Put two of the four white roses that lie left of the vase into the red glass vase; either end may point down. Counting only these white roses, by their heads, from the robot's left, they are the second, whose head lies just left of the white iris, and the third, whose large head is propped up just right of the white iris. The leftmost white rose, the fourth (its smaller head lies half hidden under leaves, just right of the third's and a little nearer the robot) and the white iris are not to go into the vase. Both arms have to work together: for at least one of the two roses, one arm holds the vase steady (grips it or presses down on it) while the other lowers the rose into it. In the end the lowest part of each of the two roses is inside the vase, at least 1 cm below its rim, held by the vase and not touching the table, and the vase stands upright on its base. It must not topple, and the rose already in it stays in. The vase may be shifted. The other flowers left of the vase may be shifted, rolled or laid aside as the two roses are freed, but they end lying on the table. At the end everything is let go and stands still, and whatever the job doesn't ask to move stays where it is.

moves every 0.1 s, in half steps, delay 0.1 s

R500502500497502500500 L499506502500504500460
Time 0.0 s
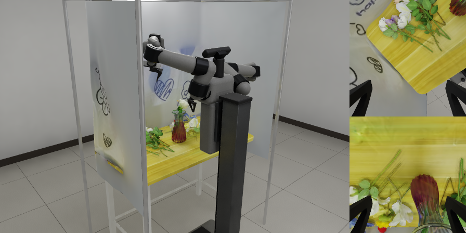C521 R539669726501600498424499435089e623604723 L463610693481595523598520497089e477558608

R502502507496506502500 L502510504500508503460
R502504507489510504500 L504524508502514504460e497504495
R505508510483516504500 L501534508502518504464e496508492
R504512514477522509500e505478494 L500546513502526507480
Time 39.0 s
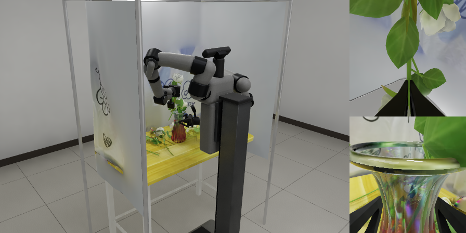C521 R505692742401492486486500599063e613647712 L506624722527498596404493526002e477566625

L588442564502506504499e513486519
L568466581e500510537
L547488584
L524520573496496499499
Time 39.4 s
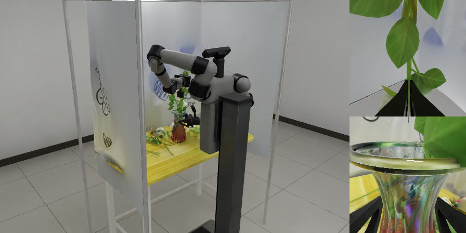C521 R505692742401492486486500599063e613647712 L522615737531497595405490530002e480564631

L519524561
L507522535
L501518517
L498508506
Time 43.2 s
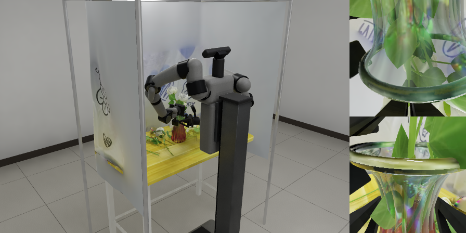C521 R505692742401492486486500599063e613647712 L512666744528500596404490528002e473605648

hold
hold
hold
R500500500500500500518 L498502499498500499516
R500500500500500500518 L500502497498500499516
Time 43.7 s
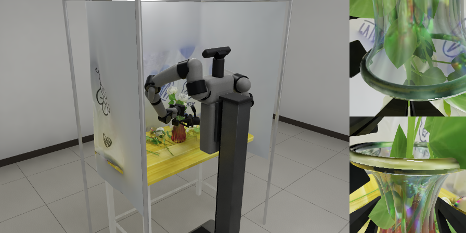C521 R505692742401492486486500599066e613647712 L512666743529501596405491529005e473605648

R500500500500500500514 L498500499500500500512
hold
R502500501 L497502500493498502500
R504500501 L497506500486498504500
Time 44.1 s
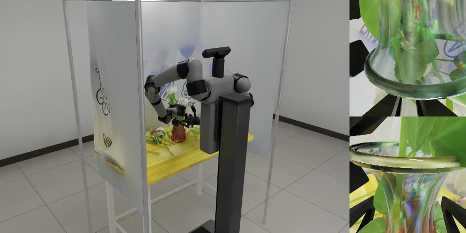C521 R505692742401492486486500599079e614647712 L512666743529502596405491529016e473604647

R517498504 L497510497477500509500
R530496505 L495516493467500511500
R549498510 L493508481467500511500
R558494509 L489502473471502509500e492448469
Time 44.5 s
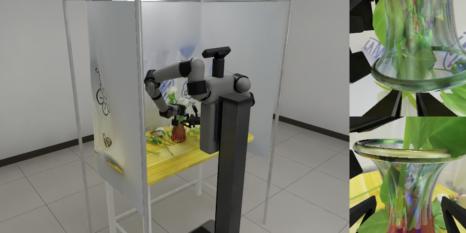C521 R509693742401494486486500599079e615645712 L512669742527521594405491530016e473596646

R565496510 L479492448475500508500e485448450
R565494513 L469478432482498506500
R561494512 L468472423485500505500
R556492511 L466472426486498507500
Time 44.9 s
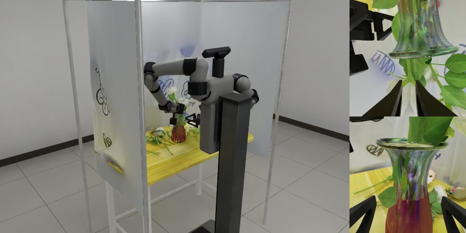C521 R521693744401494486485501599079e621641712 L509668730527538589406492532016e471585637

R540494508 L476478445490498505500
R528494508 L484482463493500502500e490484447
R512494505 L493490484e489502464
R505494504 L495498490
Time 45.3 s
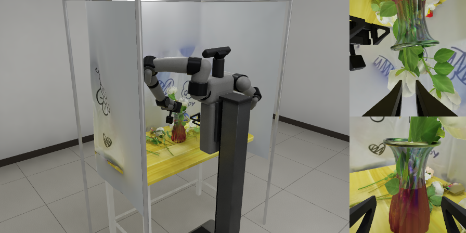C521 R529692745401494486485501599079e624638712 L504663720525544586405491531016e471577627

R502494504
R502494504 L503502500
R502494504 L504502501
R502494504 L504504498
R500496503
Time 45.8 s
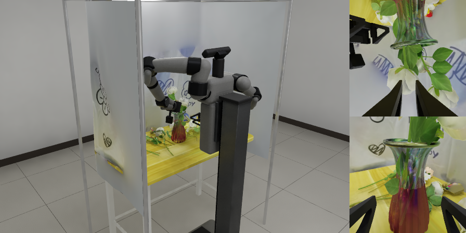C521 R529692745401494486486501599079e624638712 L504663720525545586405492532016e470577625

R502498501
hold
hold
hold
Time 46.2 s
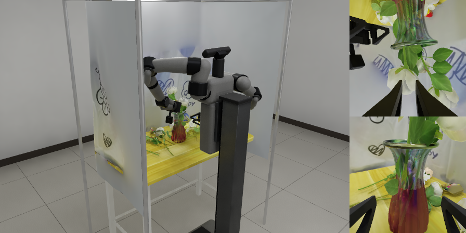C521 R529692745401493486486501599079e624638712 L504663720525545586406492532016e470577625

hold
hold
hold
hold
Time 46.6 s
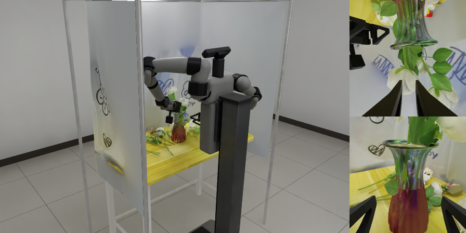C521 R529692745401493486486501599079e624638712 L504663720525545586406492532016e470577625

hold
hold
hold
hold
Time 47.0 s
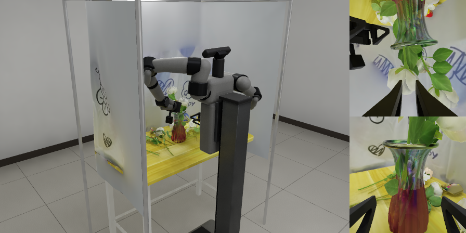C521 R529692745401493486486501599079e624638712 L504663720525545586406492532016e470577625

hold
hold
hold
hold
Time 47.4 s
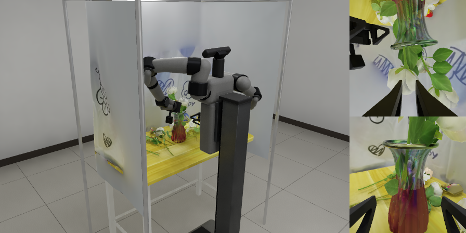C521 R529692745401493486486501599079e624638712 L504663720525545586406492532016e470577625

done
